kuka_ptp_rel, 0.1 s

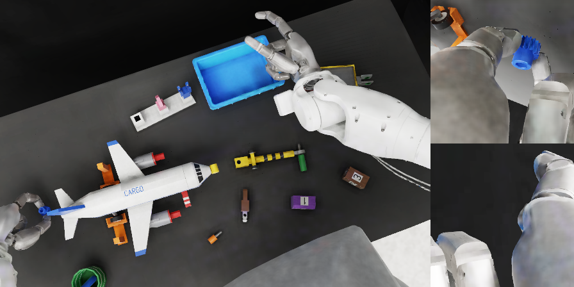R joints 63 -42 5 76 -3 -32 21, 606 -152 196, 63 78 7, -66 49 57, 94, tips -57 -47 197, -57 -158 195, -19 -80 96, 0 -82 92, 20 -88 81. L joints 13 -54 75 71 -112 20 12, 427 415 46, 3 -47 -88, 90 39 -18, 17, tips -40 88 193, -39 114 195, -17 78 100, 1 80 93, 21 83 84. Camera 256 60 998, 19 -7 -98, -35 -94 0

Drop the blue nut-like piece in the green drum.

L: PTP_REL {A1 -3.74, A2 1.02, A3 5.62, A4 2.31, A5 -0.74, A6 3.44, A7 2.53}
L: GRIP(0.0)
